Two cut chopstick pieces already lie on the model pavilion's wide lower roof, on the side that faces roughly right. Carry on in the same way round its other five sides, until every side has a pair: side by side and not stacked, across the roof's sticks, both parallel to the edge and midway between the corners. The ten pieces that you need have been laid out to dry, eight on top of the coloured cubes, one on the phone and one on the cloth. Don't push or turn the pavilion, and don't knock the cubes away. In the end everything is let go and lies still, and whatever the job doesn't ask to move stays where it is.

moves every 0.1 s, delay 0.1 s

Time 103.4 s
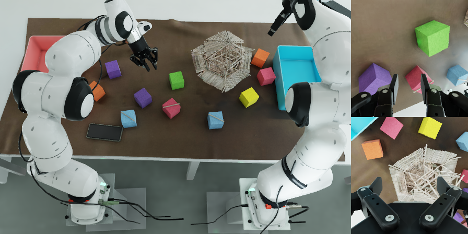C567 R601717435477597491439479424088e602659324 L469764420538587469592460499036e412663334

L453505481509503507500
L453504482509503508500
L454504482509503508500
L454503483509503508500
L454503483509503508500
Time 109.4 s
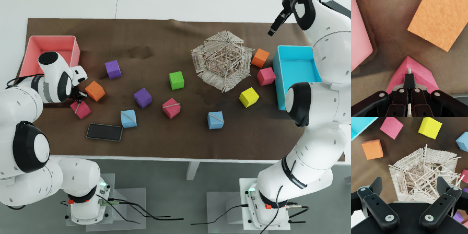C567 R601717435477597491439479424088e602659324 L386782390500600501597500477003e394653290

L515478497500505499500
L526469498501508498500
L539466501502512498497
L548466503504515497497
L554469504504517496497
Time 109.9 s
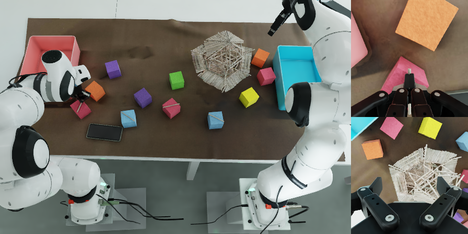C567 R601717435477597491439479424088e602659324 L391779390499600501596501471003e394653287

L556473503504518495497
L557477502504518495497
L557478502504518494497
L557479503504518494497
L557478505505518494497
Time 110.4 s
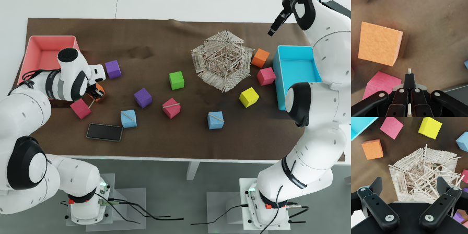C567 R601717435477597491439479424088e602659324 L408775391501600505588502453003e393653284

L557477506506517495497
L557477507506517495497
L557477506506518495497
L557478506505518495497
L557478507505518495497
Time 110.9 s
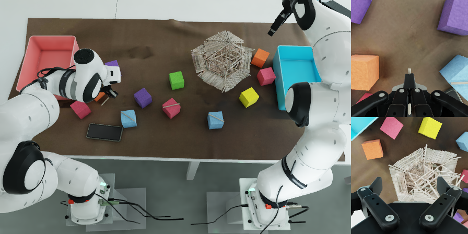C567 R601717435477597491439479424088e602659324 L426772393504599511577504436003e392653285

L557479508505518495497
L558480508505518496497
L558482509505517496497
L559484509504517497497
L559485510504517497497
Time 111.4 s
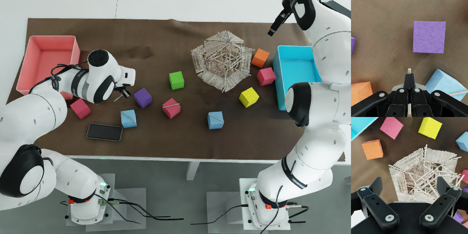C567 R601717435477597491439479424088e602659324 L443767394508598517562508422003e393653286

L560485510504518497497
L560485510504518497497
L559485510504518498497
L559485509504517498497
L559485508504517498497
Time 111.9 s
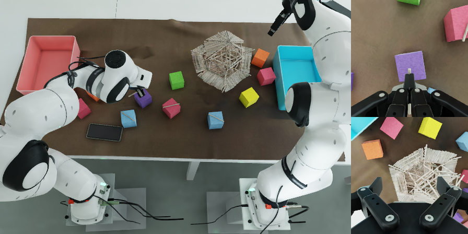C567 R601717435477597491439479424088e602659324 L463764396513597522544514411003e397652292

L559485508505517499497
L559484507505518499497
L558484506506518500497
L557484504506519501497
L557485502507519501497
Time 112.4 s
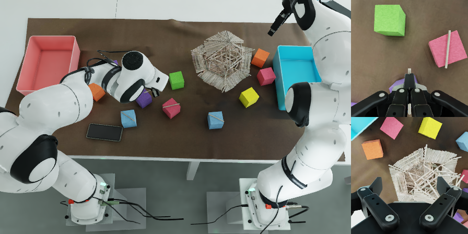C567 R601717435477597491439479424088e602659324 L482762396517595525526520406003e402652298

L556485499507519501497
L556486496507519502497
L554487489507519502497
L552487484508518502497
L550488480508519502497
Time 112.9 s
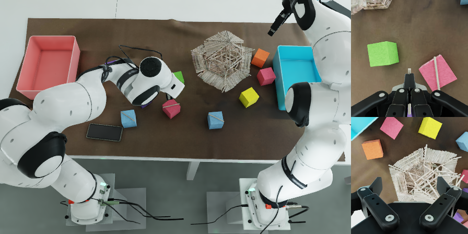C567 R601717435477597491439479424088e602659324 L497760393520593529507528404003e406653301

L548488478508518502497
L550489486509519503497
L552489494510519503497
L554490507509518503497
L555491516509517503497
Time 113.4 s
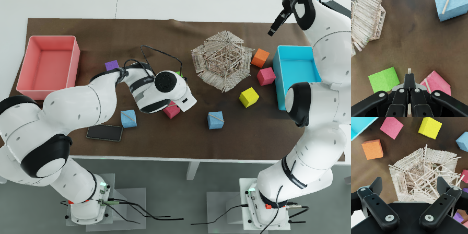C567 R601717435477597491439479424088e602659324 L514759386525590535481540410003e411654304

L554492525508516503497
L554492531508516503497
L552492534508516503497
L551492535508516503497
L549493534508515503497
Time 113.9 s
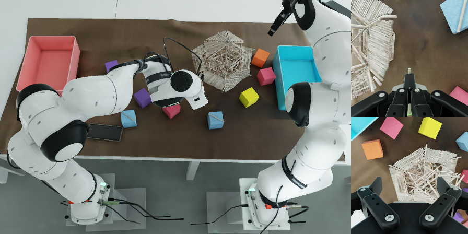C567 R601717435477597491439479424088e602659324 L529760394528588539463548420003e420657315

L545493532507513503497
L537492525506510502497
L532493522505508502497
L527494518505507502497
L523494516504506502497
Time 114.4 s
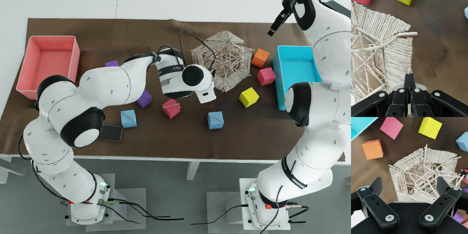C567 R601717435477597491439479424088e602659324 L539762402530586541454551427003e426662323

L520495514504504501497
L517495513503503501497
L515495511503503500497
L513493510502502500497
L512493509502502500497
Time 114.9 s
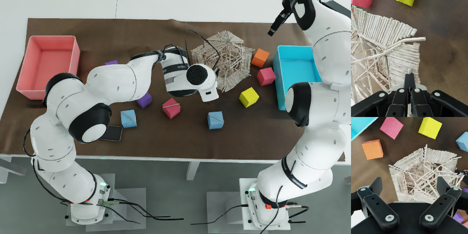C567 R601717435477597491439479424088e602659324 L543765405531586541450551430003e430665327

L512494509503502500497
L512493508503502500497
L511492507
L500500500500500500497
hold
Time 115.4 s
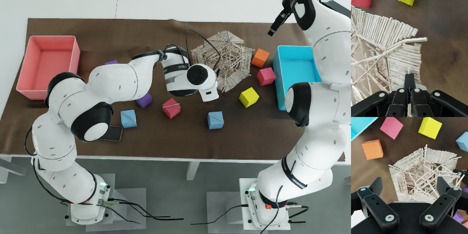C567 R601717435477597491439479424088e602659324 L544766406531586541450552431003e430666328

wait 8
L502499501
L504497503501501500497
L506497504
L508496505
L510494507
L511494508
L511494508
L510494507
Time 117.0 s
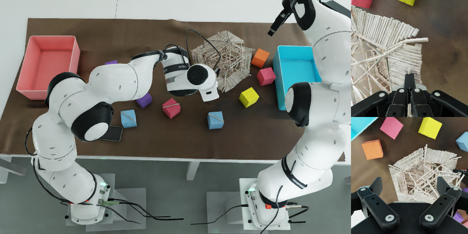C567 R601717435477597491439479424088e602659324 L544766406531586541450552431003e431666328

L509494506
L508494505
L507494504
L505495502
L502495500
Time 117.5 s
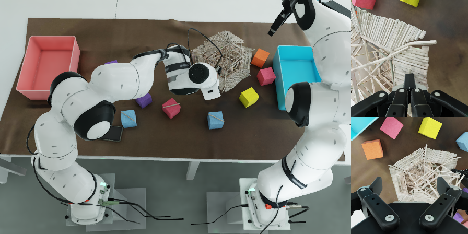C567 R601717435477597491439479424088e602659324 L547765408532585542450552431003e432667329

L500496499
L499497498
L498498498
L498499498
L498499498
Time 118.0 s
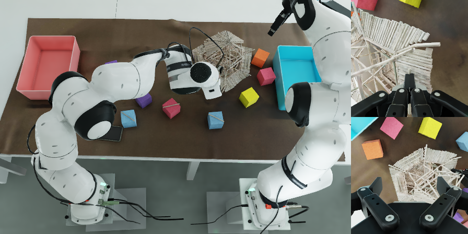C567 R601717435477597491439479424088e602659324 L547765408531585542449552431003e432667330

L498499498
L498499498
L498499498
L498499498
L497499499
L497499499
L497499499
L497499499
L497500499
L498500499
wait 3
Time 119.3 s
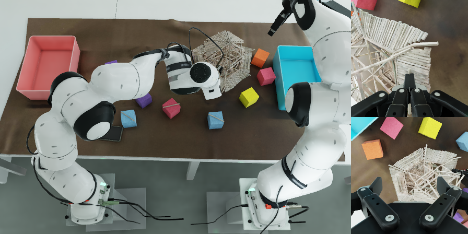C567 R601717435477597491439479424088e602659324 L547764407531585542449552431003e432667329

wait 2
L500502500
L499503500
L499503500501500500514
L500503500501500500507
L497496495501500499507
L493489490500500499495
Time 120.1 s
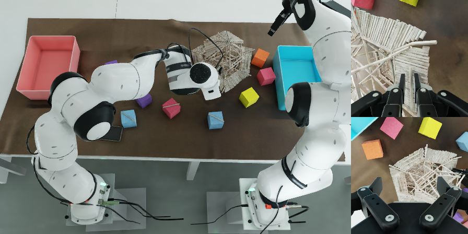C567 R601717435477597491439479424088e602659324 L546765407531586542449552431013e431667328

L482486482497496499500
L472484475493492499500
L462490473489487499526
L455496473486484500526
L453504477484481500524
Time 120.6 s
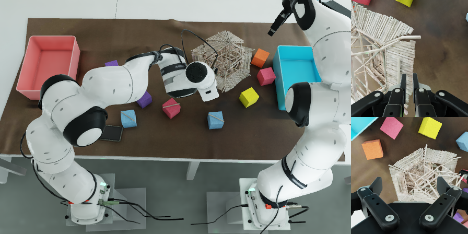C567 R601717435477597491439479424088e602659324 L539762401528589537457546423019e427662323

L454509481484480501511
L456512483484479501500
L459513484484478502500
L460513484485477502500
L461511484486476503500
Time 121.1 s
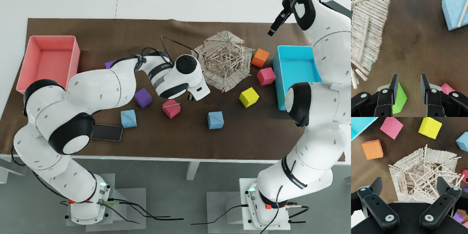C567 R601717435477597491439479424088e602659324 L521765394517596523478526406036e420658317

L462510484487477503500
L463509485488477504500
L466509487489478504500
L468510489490479505500
L472513491492482504500
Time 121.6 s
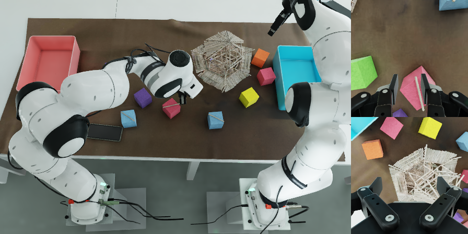C567 R601717435477597491439479424088e602659324 L506771387506600507506506400036e417657315

L476515493493484504500
L483512497496488503500
L488512499497491502500
L492512501498493502500
L495512502499494501500
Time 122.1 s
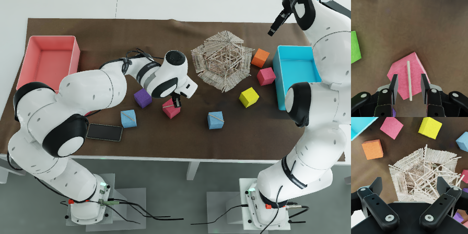C567 R601717435477597491439479424088e602659324 L499775384501600500518500402036e417657315

L497512503499495501500
L500513505500496500500
L502513506500497500500
L504511508501497500500
L505512509
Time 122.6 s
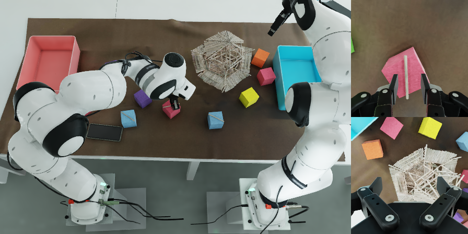C567 R601717435477597491439479424088e602659324 L496778383499600499521499402036e417657315

L506513510
L506514510
L506513511
L506510511
L506508511
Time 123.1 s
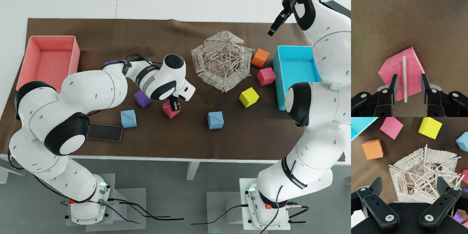C567 R601717435477597491439479424088e602659324 L496781382499600498522498403036e417657316

L506506511
L506506512502499499500
L506506512
L505506510
L504504508
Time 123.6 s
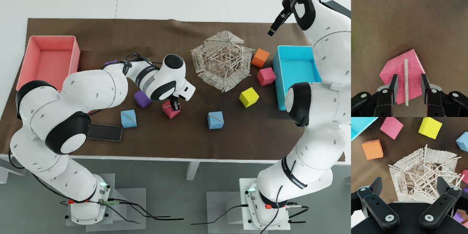C567 R601717435477597491439479424088e602659324 L496782383500600498523499403036e418657317

L504502505
L504501504
L503501502
L502501501
hold
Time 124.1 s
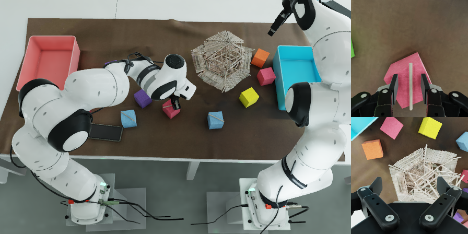C567 R601717435477597491439479424088e602659324 L498782385500600500523500403036e419658318

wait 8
L499503499
L499505499
L499505499500500500464
L499505499500500500464
L499505499500500500466
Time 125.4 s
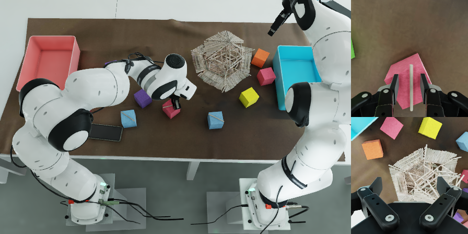C567 R601717435477597491439479424088e602659324 L498782385500600500523500403018e419658319

L497506499500499500483
L497502499
L497499499
L497499499
L497499499
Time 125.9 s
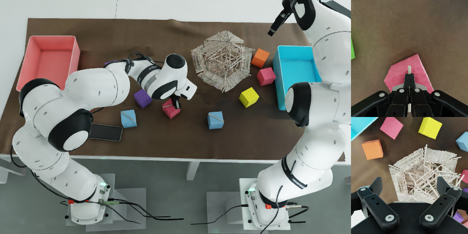C567 R601717435477597491439479424088e602659324 L498782385500600500524500403003e419658318

L497499499
L497499499
L497499499
L497499499
L497499499
L497499499
L497499499
L497499499
L497499499
L497499499
L497499499
L498490499500501500497
L499481500
L507470502503506498497
L516460504505510497497
L525455507509516496497
L531454508511520495497
L535458510513523495497
L537462510515524494497
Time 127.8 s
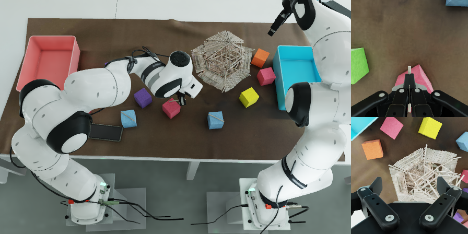C567 R601717435477597491439479424088e602659324 L507774388505600507510506401003e419658317

L539466511516524495497
L540468511516525496497
L541469513516525497497
L543471515516524497497
L542475517516523498497
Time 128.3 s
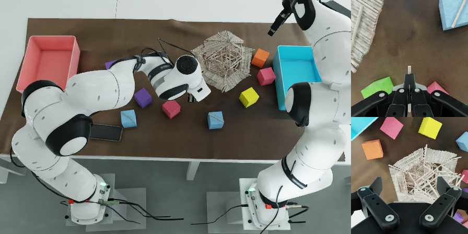C567 R601717435477597491439479424088e602659324 L522765392516596523482526405003e420658317

L540478518516522498497
L537482520515520499497
L534484521514519500497
L530487522513516500497
L526489523512515500497
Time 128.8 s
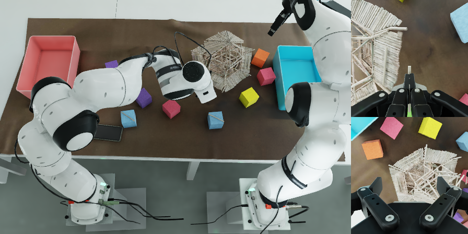C567 R601717435477597491439479424088e602659324 L535761397526590535461543419003e424660321

L518490518509511500497
L515493517507509501497
L513494515507507501497
L512494513507506501497
L510495511506505500497
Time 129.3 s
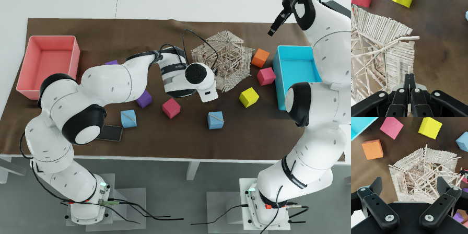C567 R601717435477597491439479424088e602659324 L541762402530587540451550428003e427663326

L508496509504503500497
L506496508503502500497
L505493507503501500497
L505493507503501499497
L505493507503500499497
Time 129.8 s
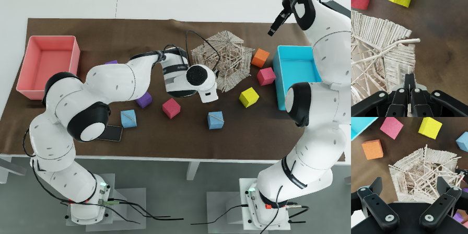C567 R601717435477597491439479424088e602659324 L543766403530586540449550431003e429665328

L504493506503500499497
L504491506
L503491506
L503491506
L503491506
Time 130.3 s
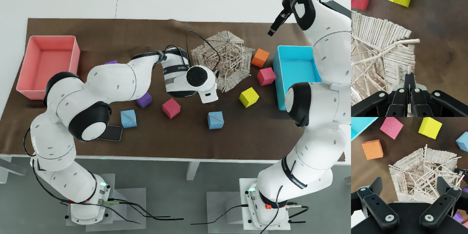C567 R601717435477597491439479424088e602659324 L543766404531586541448551431003e429665328

L503491506
L503491506
L503491505
L502492503
L501494501
L500497499
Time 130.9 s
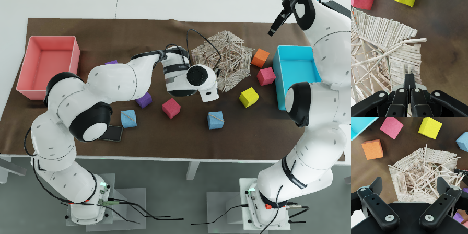C567 R601717435477597491439479424088e602659324 L544764405532585542449553432003e430666328

L499499499
L498499499
L498499499
L498499499
L498499499
L498499499
L498499499
L498499499
L498499499
L498502499
L498504499
L498505499500499500514
L498505499500500500507
L495499493499500500507
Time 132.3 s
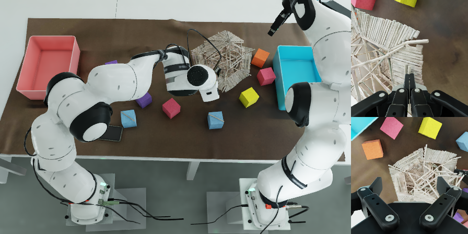C567 R601717435477597491439479424088e602659324 L544764405532585543450553432009e430665328

L492493487499500500495
L489487475496500500500
L487481464492501499500
L488480454486501498526
L488482450483502497526
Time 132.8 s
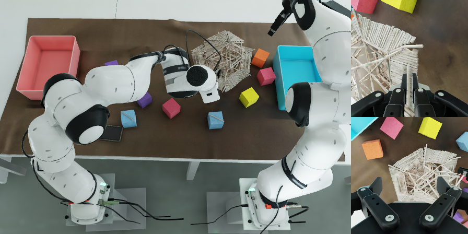C567 R601717435477597491439479424088e602659324 L544761400533586539451551429011e428664325

L489489450479502496524
L492495451477503496511
L495504455476503496500
L498510459476503495500
L499519465476503495500
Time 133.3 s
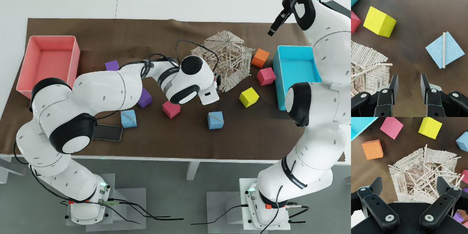C567 R601717435477597491439479424088e602659324 L543758380537592510452528417036e423660319

L500525470476503494500
L501532477478502494500
L504537482479502494500
L505538487482502495500
L507535491485502495500
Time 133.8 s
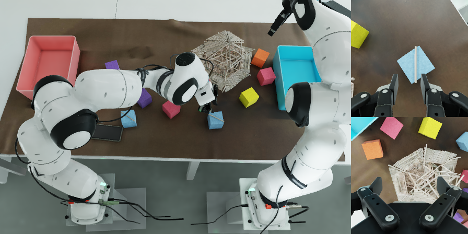C567 R601717435477597491439479424088e602659324 L542767371540591487452509413036e423661322

L508524495490502495500
L509517497493502495500
L509512499495501495500
L509509500496501495500
L509508502497501495500
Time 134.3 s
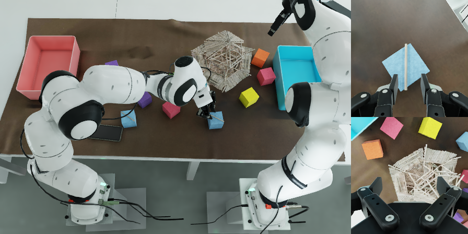C567 R601717435477597491439479424088e602659324 L541777368539589477451500413036e425664329

L509508503497500495500
L509508504498500494500
L509509505498500494500
L509510505499500494500
L509509504499500495500
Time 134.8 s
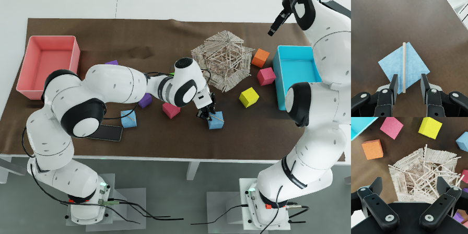C567 R601717435477597491439479424088e602659324 L541780368540589476450499413036e426665331

L508506504499500495500
L508503503499500495500
L508502503499500495500
L508502503499500495500
L507502503499500495500
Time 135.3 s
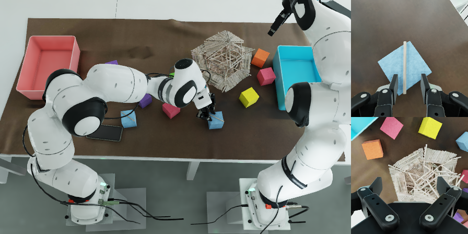C567 R601717435477597491439479424088e602659324 L542781368540588476451499413036e426666332

L506503503499501496500
L504503503
L503502502
L502502501
L502502500
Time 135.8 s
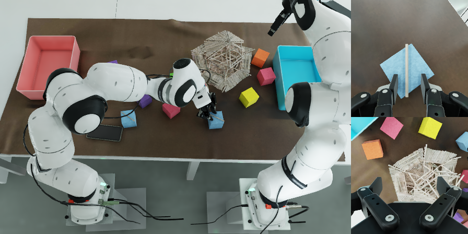C567 R601717435477597491439479424088e602659324 L543781369543587475450500413036e426667333

L501502500
L501502500
L501502500
L501502500
L500502500
L500502500
L500502500
L500502500
L500502500
L500505500
L500507500
L500507500500500501464
L500507500500500501464
L500507500500500501466
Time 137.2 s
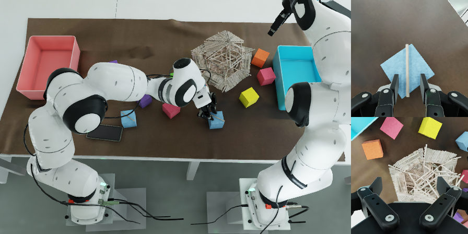C567 R601717435477597491439479424088e602659324 L544781369544586475450501413017e426667334

L498507498500500501483
L497499496
L497490497
L498477499502497504500
L500464501503493505497
L501452505506489508497
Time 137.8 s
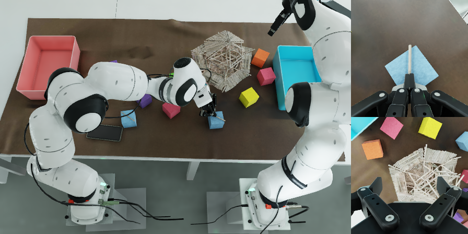C567 R601717435477597491439479424088e602659324 L545780370545586476452501413003e427667333

L500443507509485511497
L499439510511482512497
L498438511512480512497
L497440513513479512497
L496442514514477511497
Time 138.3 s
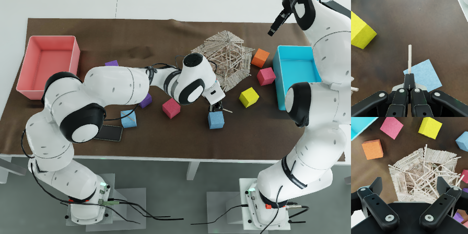C567 R601717435477597491439479424088e602659324 L550764374540592494470507405003e427664326

L497447517514476510497
L498450519515475508497
L500455521515475507497
L501459524516475506497
L503466527516475504497
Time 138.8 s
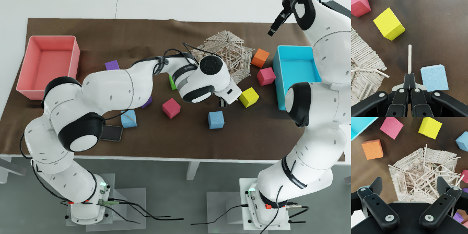C567 R601717435477597491439479424088e602659324 L554752379531593517494520402003e429662321

L506473530517475503497
L509484533517475501497
L512492536518475500497
L514499538518476499497
L515503539518477498497
